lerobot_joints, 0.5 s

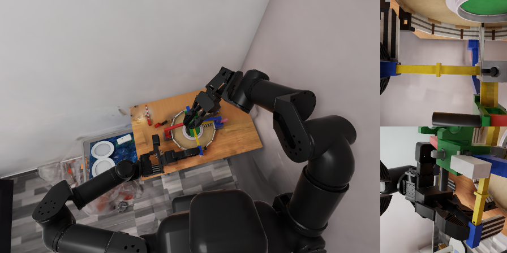R joints 34 -177 -13 -95 56 33 -74, 392 32 237, -43 69 -57, -89 -44 14, 14. L joints -78 71 -110 -125 144 21 -24, 304 10 104, 11 -99 -3, 3 -3 100, 16. Camera 163 52 908, 31 -4 -95, -15 -99 -1
{"right_j1.pos": 34.3, "right_j2.pos": -177.0, "right_j3.pos": -12.7, "right_j4.pos": -94.8, "right_j5.pos": 56.5, "right_j6.pos": 32.9, "right_j7.pos": -73.8, "right_grip.pos": 15, "left_j1.pos": -78.2, "left_j2.pos": 71.1, "left_j3.pos": -110.3, "left_j4.pos": -125.4, "left_j5.pos": 144.3, "left_j6.pos": 20.9, "left_j7.pos": -23.6, "left_grip.pos": 17}

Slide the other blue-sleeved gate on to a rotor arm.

{"right_j1.pos": 34.3, "right_j2.pos": -177.0, "right_j3.pos": -12.7, "right_j4.pos": -94.8, "right_j5.pos": 56.5, "right_j6.pos": 32.9, "right_j7.pos": -73.8, "right_grip.pos": 16, "left_j1.pos": -78.6, "left_j2.pos": 70.5, "left_j3.pos": -110.0, "left_j4.pos": -124.0, "left_j5.pos": 144.9, "left_j6.pos": 22.0, "left_j7.pos": -23.8, "left_grip.pos": 0}
